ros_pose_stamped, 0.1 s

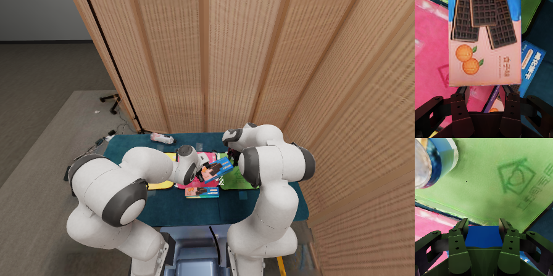R 478 -195 98, -15 27 -95, -87 -49 0, 44. L 362 10 121, 10 -16 -98, -87 -50 0, 45. Camera -116 -47 1087, 63 1 -78, 3 -100 0
right_pose: {position: {x: 0.4782, y: -0.1949, z: 0.0983}, orientation: {x: -0.852, y: 0.499, z: 0.136, w: 0.080}}
right_gripper: {position: 0.0445}
left_pose: {position: {x: 0.3622, y: 0.0097, z: 0.1212}, orientation: {x: 0.861, y: -0.499, z: 0.083, w: 0.047}}
left_gripper: {position: 0.0448}

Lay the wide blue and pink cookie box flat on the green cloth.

right_pose: {position: {x: 0.4489, y: -0.2145, z: 0.1061}, orientation: {x: -0.802, y: 0.570, z: 0.145, w: 0.102}}
right_gripper: {position: 0.0450}
left_pose: {position: {x: 0.3876, y: -0.0441, z: 0.1210}, orientation: {x: 0.813, y: -0.572, z: 0.086, w: 0.059}}
left_gripper: {position: 0.0453}
